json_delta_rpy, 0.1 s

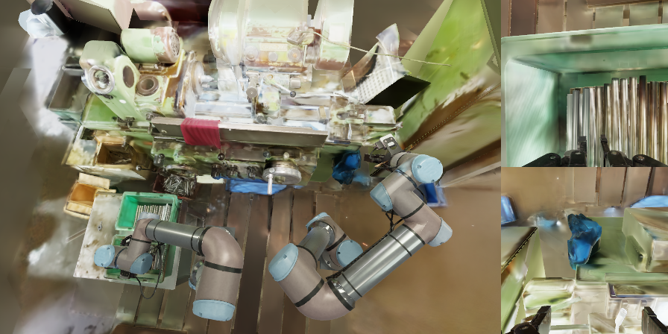R 376 -364 408, 46 2 -89, 1 100 3, 88. L -100 599 120, 0 -14 -99, 2 99 -14, 15. Camera -27 66 1363, 32 8 -95, 10 -99 -5

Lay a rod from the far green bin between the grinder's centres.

{"left": {"grip": 0.18}}
